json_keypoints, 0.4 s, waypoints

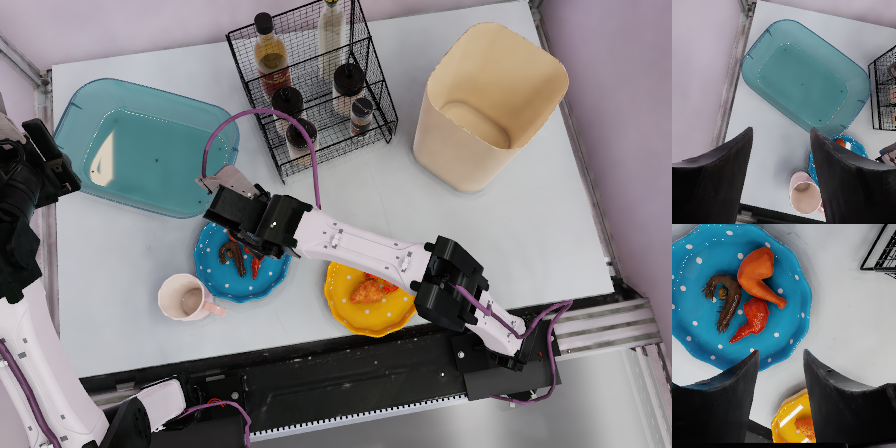R 282 112 107, 39 25 -89, 59 -81 3, 41. L 352 371 385, 80 15 -58, 18 -98 0, 54. Camera 25 17 1046, 26 -4 -97, -17 -99 -1
{"right": {"points": [235.5, 82.3, 213.4, 263.7, 137.0, 105.9, 299.8, 87.3, 107.6]}, "left": {"points": [255.9, 353.2, 454.9, 358.3, 334.3, 384.6, 345.1, 407.2, 384.9]}}

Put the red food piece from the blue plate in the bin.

{"right": {"points": [222.7, 107.2, 204.6, 245.5, 163.9, 96.9, 282.9, 115.3, 96.7]}, "left": {"points": [256.8, 353.0, 455.8, 359.2, 334.2, 385.5, 345.9, 407.4, 385.8]}}
